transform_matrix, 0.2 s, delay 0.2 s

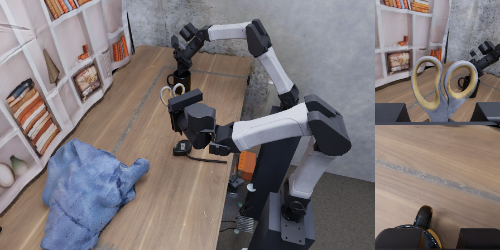R 549 -364 81, 63 25 -73, 34 -94 -2, 8. L 428 125 247, 64 -76 -2, -76 -64 10, 24. Camera 228 751 807, 18 -71 -68, -97 -25 0
right matrix: 0.694 0.343 0.633 0.549 0.238 -0.939 0.248 -0.364 0.680 -0.022 -0.733 0.081; gripper: 0.008
left matrix: 0.085 -0.760 0.644 0.428 0.052 -0.643 -0.764 0.125 0.995 0.099 -0.016 0.247; gripper: 0.024

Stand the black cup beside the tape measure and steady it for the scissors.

right matrix: 0.693 0.349 0.631 0.542 0.246 -0.937 0.249 -0.350 0.678 -0.017 -0.735 0.126; gripper: 0.000
left matrix: 0.086 -0.760 0.644 0.428 0.052 -0.643 -0.764 0.125 0.995 0.099 -0.016 0.247; gripper: 0.000
